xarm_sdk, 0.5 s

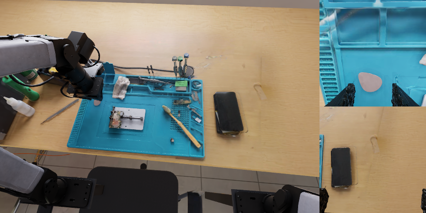R 270 -354 309, 47 1 -88, 0 -100 -2, 94. L 309 262 31, 4 0 -100, -4 -100 0, 40. Camera 31 -9 557, 43 6 -90, 7 -100 -3
right.set_servo_cartesian([270.0, -354.1, 309.1, -178.9, -27.9, -0.7])
right.set_gripper_position(850)
left.set_servo_cartesian([309.5, 262.3, 30.7, -179.9, -2.6, -2.2])
left.set_gripper_position(360)

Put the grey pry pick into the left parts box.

right.set_servo_cartesian([269.9, -354.1, 309.2, -178.9, -27.9, -0.7])
left.set_servo_cartesian([300.9, 264.8, 4.6, -179.0, 2.4, 6.8])
left.set_gripper_position(363)
